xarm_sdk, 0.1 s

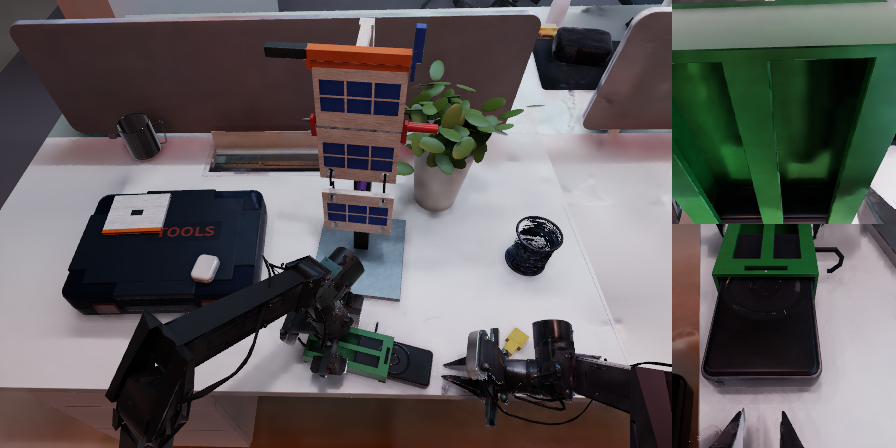R 282 -171 23, 18 88 -44, 98 -20 0, 15. L 319 15 34, -6 -26 -96, 98 -21 -1, 78. Camera 4 -4 815, 61 6 -79, 5 -100 -3
right.set_servo_cartesian([282.2, -170.6, 22.8, -179.6, -64.1, 77.9])
right.set_gripper_position(143)
left.set_servo_cartesian([319.1, 14.9, 33.9, -179.6, 15.6, 78.3])
left.set_gripper_position(755)

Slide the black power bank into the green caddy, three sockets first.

right.set_servo_cartesian([282.1, -165.9, 19.8, -179.9, -63.7, 78.2])
right.set_gripper_position(137)
left.set_servo_cartesian([319.2, 14.6, 33.8, -179.6, 15.7, 78.3])
left.set_gripper_position(357)
